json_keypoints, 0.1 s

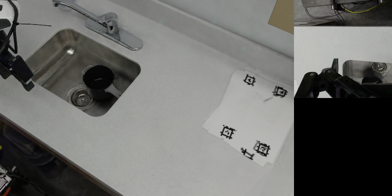R 328 55 265, -1 -22 -98, 8 97 -22, 88. Camera 65 -455 926, 48 28 -83, 50 -87 0
{"arm": {"points": [329.7, 81.2, 382.5, 324.1, 2.6, 277.2, 332.7, 107.7, 253.7]}}

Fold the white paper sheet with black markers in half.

{"arm": {"points": [345.8, 42.0, 373.0, 335.0, -34.1, 266.1, 357.0, 69.5, 244.8]}}
